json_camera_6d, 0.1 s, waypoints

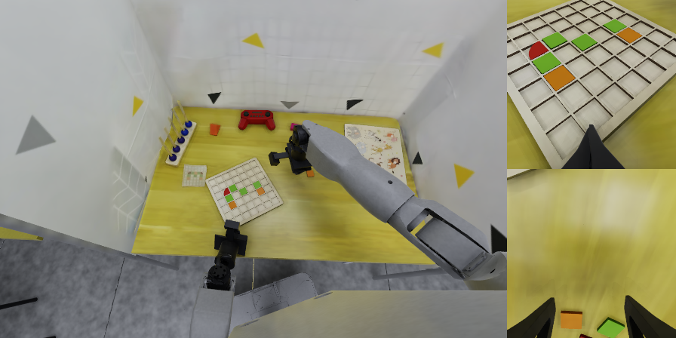R 157 -12 937, 0 44 90, -18 -88 43, 57. L -58 195 866, 18 -53 83, 98 19 -9, 0. Base. Head -17 64. Camera 886, -1 -44 -90
{"right": {"position": [0.157, -0.012, 0.937], "rotation": [-0.983, 0.166, -0.077, -0.183, -0.883, 0.433], "gripper": 0.057}, "left": {"position": [-0.058, 0.195, 0.866], "rotation": [0.106, -0.825, -0.555, 0.978, 0.189, -0.093], "gripper": 0.000}, "base": [0.000, 0.000, 0.000], "head": [-0.305, 1.125]}

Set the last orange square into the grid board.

{"right": {"position": [0.189, -0.016, 0.944], "rotation": [-0.989, 0.136, -0.059, -0.148, -0.891, 0.430], "gripper": 0.058}, "left": {"position": [-0.058, 0.199, 0.866], "rotation": [0.113, -0.831, -0.545, 0.977, 0.192, -0.090], "gripper": 0.000}, "base": [0.000, 0.000, 0.000], "head": [-0.305, 1.126]}
